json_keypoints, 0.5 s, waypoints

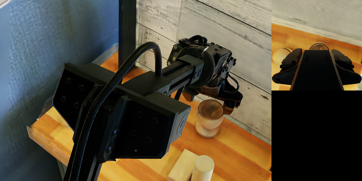R 440 85 82, 32 9 -94, 29 -96 1, 56. Camera 13 -121 671, 48 41 -78, 66 -75 0
{"arm": {"points": [401.9, 74.4, 195.5, 429.0, 121.7, 82.1, 451.4, 49.1, 82.6]}}

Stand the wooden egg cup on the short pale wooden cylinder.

{"arm": {"points": [404.9, 69.8, 155.0, 431.7, 117.1, 41.5, 453.8, 44.4, 41.8]}}
